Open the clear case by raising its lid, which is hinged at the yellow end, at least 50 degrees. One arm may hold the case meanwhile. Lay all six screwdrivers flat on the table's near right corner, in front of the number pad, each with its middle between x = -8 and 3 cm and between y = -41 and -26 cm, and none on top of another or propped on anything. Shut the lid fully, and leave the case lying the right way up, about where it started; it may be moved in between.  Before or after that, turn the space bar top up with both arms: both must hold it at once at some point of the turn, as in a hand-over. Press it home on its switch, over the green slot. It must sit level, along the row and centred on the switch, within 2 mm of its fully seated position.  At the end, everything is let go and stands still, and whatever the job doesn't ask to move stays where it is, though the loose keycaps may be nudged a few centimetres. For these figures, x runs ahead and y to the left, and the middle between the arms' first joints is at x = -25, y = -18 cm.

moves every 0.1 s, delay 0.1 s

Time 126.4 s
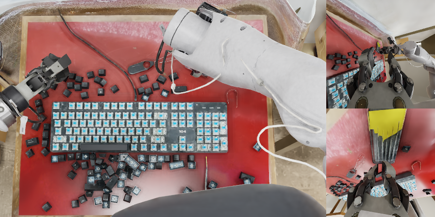C577 R516744336511598515586498449009e554634282 L445707324566525571545411490035e385661211

R500504503e491503498
hold
hold
hold
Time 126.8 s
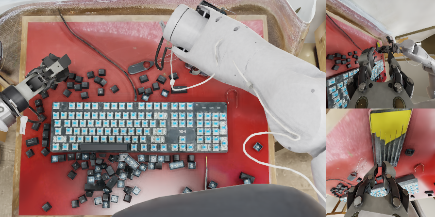C577 R516745338511598514586498449009e550637281 L445707324566525571545411490035e385661211

hold
R499500500
R498501499
R499502499
R499503499
R499504499e493499498
R500505498e492500498
R501504500
R501505500
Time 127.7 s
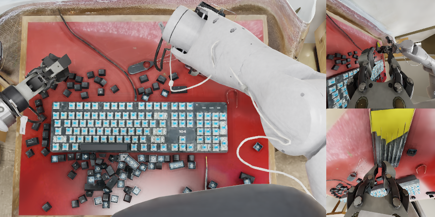C577 R515747337510598514586498449009e549637281 L445707324566525571545411490035e385661211

R500504498
R501504497
R500502499
R500502499
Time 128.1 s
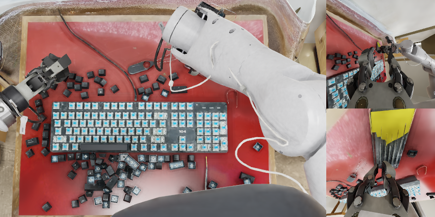C577 R515747338511598514586498449009e548638280 L445707324566525571545411490035e385661211

R500501498
R500501498
hold
hold
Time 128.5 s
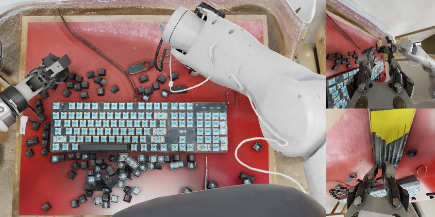C577 R515748338511598514586498449009e548638280 L445707324566525571545411490035e385661211

hold
R500500499500500500495
R500500499500500500495
R500500500500500500495
R500500500500500500495
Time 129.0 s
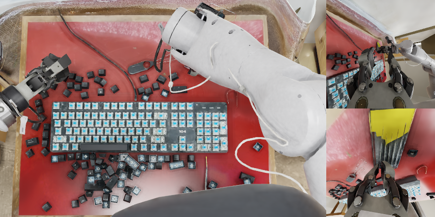C577 R515748337511598514586498449005e548638280 L445707324566525571545411490035e385661211

hold
R500500500500500500506
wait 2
R501496501
R502492503
R502485500501500499500
R502481495503499498500
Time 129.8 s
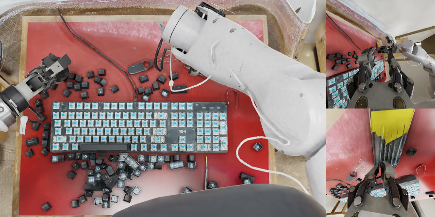C577 R516746337511598514586498449005e549635281 L445707324566525571545411490035e385661211

R504480474507495496500
R508480457511492494500
R511486434506487496500
R514492425502484498500
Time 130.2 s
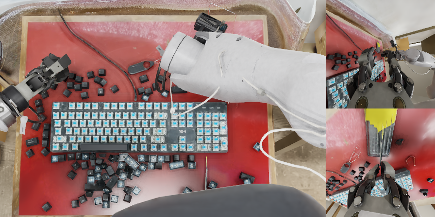C577 R518739325515595526590498456005e554622281 L445707324566525571545411490035e385661211

R517496421500483499500
R517497422500482499500
R518498422500482499500e517491499
R518498422500482499500e514500501
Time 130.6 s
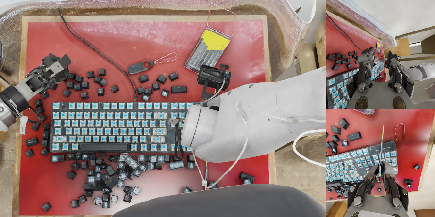C577 R524738295509594532598498479005e559611280 L445707324566525571545411490035e385661211

R514503427498485500500
R513508434496486500500
R512516445494487499500
R512520450493489499500
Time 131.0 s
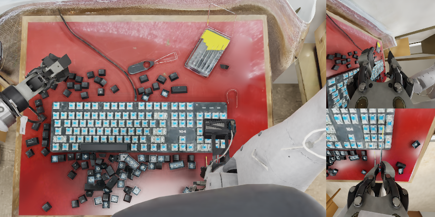C577 R530740268501595531600498500005e561614281 L445707324566525571545411490035e385661211

R508519464495492499500e497525505
R507517474495494499500e500522504
R503515486497498500500
R502513495498500499500
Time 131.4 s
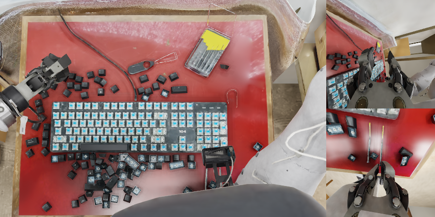C577 R533747255499597524599498511005e559622282 L445707324566525571545411490035e385661211

R501508500
R501503501
hold
hold
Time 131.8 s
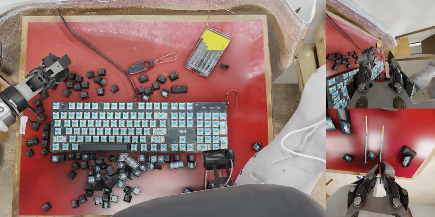C577 R533749254500598522599497511005e559625283 L445707324566525571545411490035e385661211

hold
R500500501501500500514
R500499501
R500493501
R500487502500500500492
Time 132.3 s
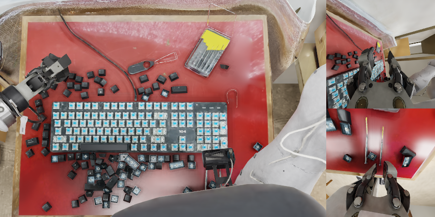C577 R533749254500597523599497511018e560623282 L445707324566525571545411490035e385661211

R496481518501504501491
R494478532501508501494
R490478557502513501500
R486480573503517501500
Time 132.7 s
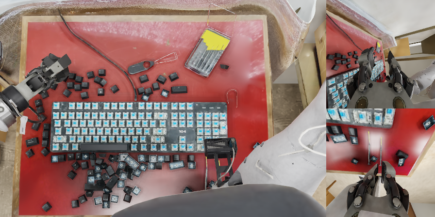C577 R532742262502598521600497504009e563616282 L445707324566525571545411490035e385661211

R484487587504520501500e521493498
R484494588502520501500e515508502
R484498587501521502500
R484498586501520501500
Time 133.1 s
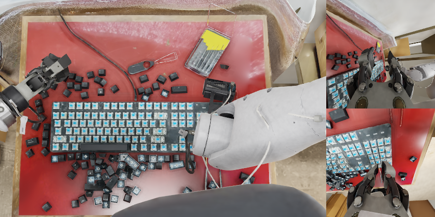C577 R526738293508597521597497478008e568614281 L445707324566525571545411490035e385661211

R485501579501517501500
R485503572500515501500
R489512557498512501500
R490517549499509502500
